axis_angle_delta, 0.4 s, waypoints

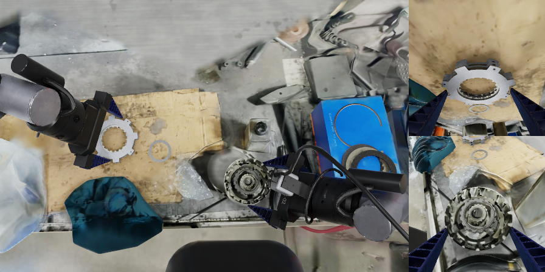R 278 -119 32, 27 74 -61, 94 -34 0, 100. L 396 216 34, 1 -31 -95, 96 -26 10, 103. Camera 145 6 944, 27 -1 -96, -2 -100 0

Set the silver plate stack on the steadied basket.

right position: -0.1 -0.1 -0.2; rotation: -0.90 0.36 0.23 0.2; gripper: 9.1
left position: 0.1 0.1 -0.9; rotation: -0.14 -0.02 -0.99 0.4; gripper: 7.5
